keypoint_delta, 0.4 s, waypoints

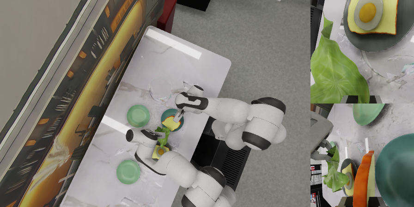R 142 1215 20, -45 61 -66, 34 79 50, 11. L 5 1235 -87, 54 84 -3, -84 54 6, 7. Camera 1361, 0 99 10, 100 0 0

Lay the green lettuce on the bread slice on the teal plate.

R500501499498496498501503502 L498502501503498500496503501
